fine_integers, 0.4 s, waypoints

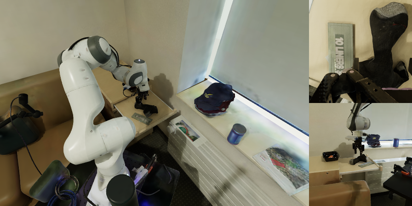R 559 129 53, 0 -1 -100, 100 -5 0, 74. Camera -252 -319 938, 66 29 -70, 40 -92 0
55913,12897,5332,22768,21579,-97,7416

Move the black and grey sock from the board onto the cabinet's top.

56712,12776,-1409,22552,21912,-7,7355
